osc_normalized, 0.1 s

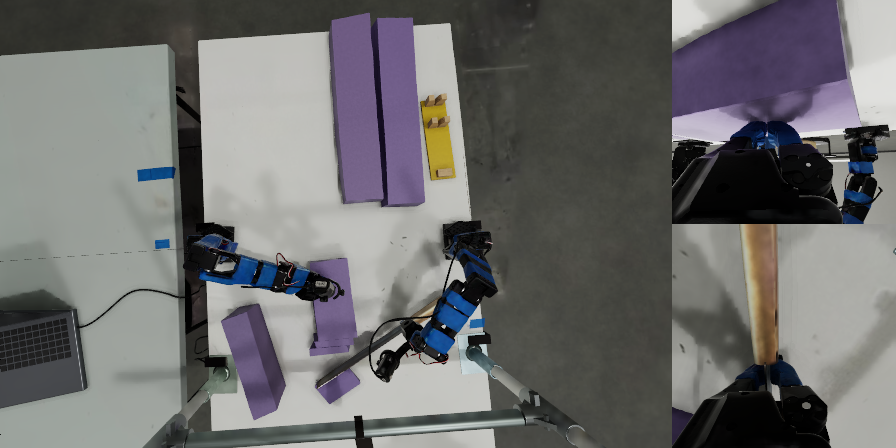R -232 -183 36, -4 3 -100, -83 -55 1, 2. L -104 19 68, -26 -69 -68, 93 -36 0, 0. Camera 5 4 717, 7 0 -100, -1 -100 0

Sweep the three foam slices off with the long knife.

[0.057, 0.069, -0.011, 0.015, -0.002, 0.159, 1.00, 0.000, 0.000, 0.000, 0.000, 0.000, 0.000, 1.00]
